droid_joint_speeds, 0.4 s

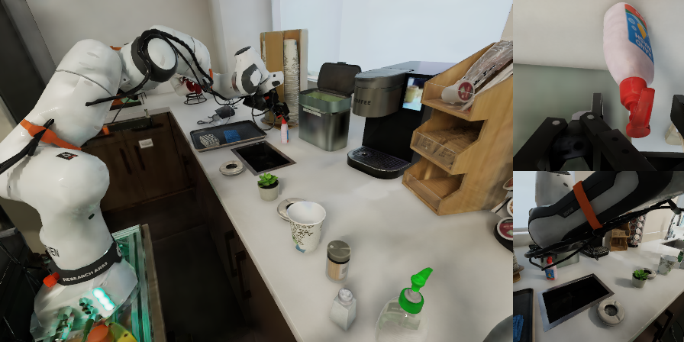R joints 47 50 -23 -71 5 146 25, 763 413 122, 50 4 -87, -11 99 -1, 58. Camera 202 -547 484, 34 80 -49, 90 -43 -9

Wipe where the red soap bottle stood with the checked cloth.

[-0.07, -0.32, 0.26, -0.29, 0.04, -0.07, -0.60, 0.00]
